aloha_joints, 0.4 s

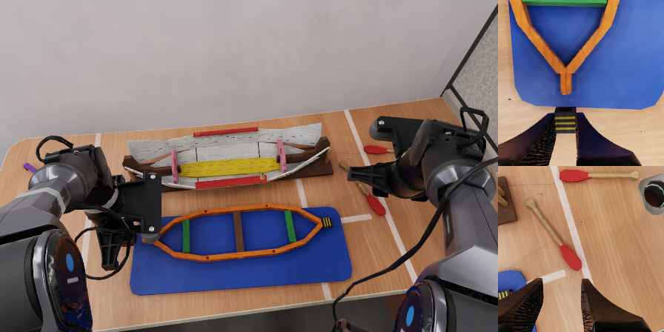R joints -28 75 -46 1 46 -10, 246 -279 121, 30 -15 -94, -30 -95 6, 33. L joints 11 92 -47 1 50 98, 249 197 43, -1 -1 -100, -100 -1 1, 17. Camera -31 6 646, 56 -7 -83, -12 -99 0
[0.185, 1.610, -0.821, 0.020, 0.867, 1.716, 0.17, -0.488, 1.311, -0.800, 0.018, 0.795, -0.182, 0.33]

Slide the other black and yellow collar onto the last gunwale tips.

[0.182, 1.631, -0.793, 0.019, 0.807, 1.747, 0.02, -0.488, 1.311, -0.800, 0.018, 0.795, -0.182, 0.34]
